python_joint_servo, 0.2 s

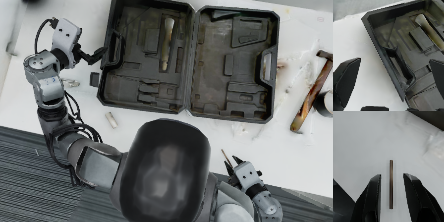R joints 59 -47 -10 -33 16 -12 34, 74 -181 39, 51 54 -67, 72 -69 -1, 23. L joints -23 55 37 -25 -6 82 -67, 286 286 163, 75 -30 -59, -36 -93 2, 82. Camera 95 22 797, 10 3 -99, 27 -96 -1
right.servo_j([1.028, -0.814, -0.180, -0.574, 0.286, -0.206, 0.601])
right.gripper.move(0.023)
left.servo_j([-0.395, 0.959, 0.647, -0.445, -0.109, 1.426, -1.178])
left.gripper.move(0.082)

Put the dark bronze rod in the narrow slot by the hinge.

right.servo_j([0.995, -0.798, -0.141, -0.541, 0.257, -0.214, 0.591])
right.gripper.move(0.022)
